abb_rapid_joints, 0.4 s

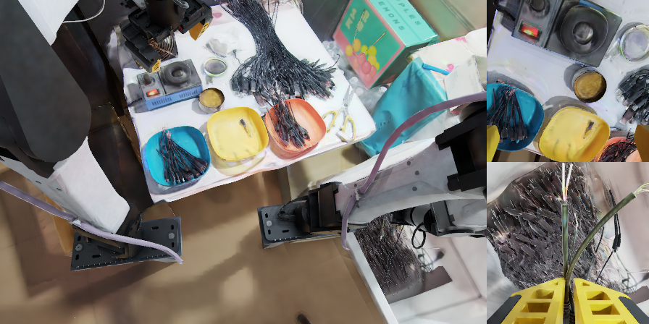R joints -101 102 30 -2 -22 -85, 13 -466 -50, 33 -32 -89, -27 -93 24, 5. L joints -24 100 99 -81 -4 -64, 321 57 200, 15 1 -99, 64 -76 9, 94. Camera -79 9 567, 38 -13 -92, -14 -99 8
T_ROB_R: MoveAbsJ [-101.2,102.1,29.8,-2.4,-22.2,-85.1], vmax, fine, tool0;
T_ROB_R: g_MoveTo 5.0;
T_ROB_L: MoveAbsJ [-24.4,100.4,98.8,-80.8,-3.9,-64.5], vmax, fine, tool0;
T_ROB_L: g_MoveTo 94.0;

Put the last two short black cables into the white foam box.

T_ROB_R: MoveAbsJ [-102.6,115.3,31.0,8.9,-23.6,-86.9], vmax, fine, tool0;
T_ROB_R: g_MoveTo 0.0;
T_ROB_L: MoveAbsJ [-27.8,109.0,100.4,-76.5,0.9,-83.7], vmax, fine, tool0;
